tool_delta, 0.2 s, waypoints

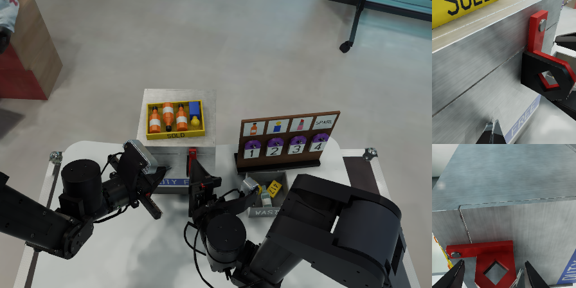R -36 611 361, -31 5 95, -5 100 -7, 46. L -98 640 382, 72 30 62, 65 1 -76, 0. Camera 780, 1 82 58, 100 -1 0

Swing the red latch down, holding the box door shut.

R507509482493498485500 L499504487499500485500
